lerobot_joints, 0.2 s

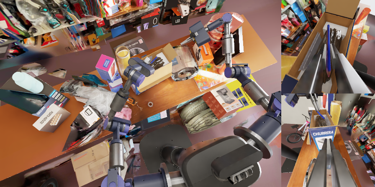R joints 150 -67 -64 -45 54 112 -82, 669 -291 411, 6 87 -49, 100 -7 0, 0. L joints 29 91 -57 -76 -40 84 3, 624 -12 402, 31 -58 -75, -88 -47 0, 9. Camera 156 256 1472, 27 -12 -96, -40 -92 0
{"right_j1.pos": 149.5, "right_j2.pos": -66.6, "right_j3.pos": -63.6, "right_j4.pos": -45.1, "right_j5.pos": 54.4, "right_j6.pos": 112.5, "right_j7.pos": -82.4, "right_grip.pos": 0, "left_j1.pos": 28.5, "left_j2.pos": 91.2, "left_j3.pos": -56.9, "left_j4.pos": -75.6, "left_j5.pos": -39.9, "left_j6.pos": 83.9, "left_j7.pos": 2.7, "left_grip.pos": 10}

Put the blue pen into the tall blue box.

{"right_j1.pos": 149.5, "right_j2.pos": -66.6, "right_j3.pos": -63.6, "right_j4.pos": -45.1, "right_j5.pos": 54.4, "right_j6.pos": 112.5, "right_j7.pos": -82.4, "right_grip.pos": 0, "left_j1.pos": 29.2, "left_j2.pos": 92.2, "left_j3.pos": -56.5, "left_j4.pos": -72.4, "left_j5.pos": -39.8, "left_j6.pos": 79.8, "left_j7.pos": 5.1, "left_grip.pos": 0}
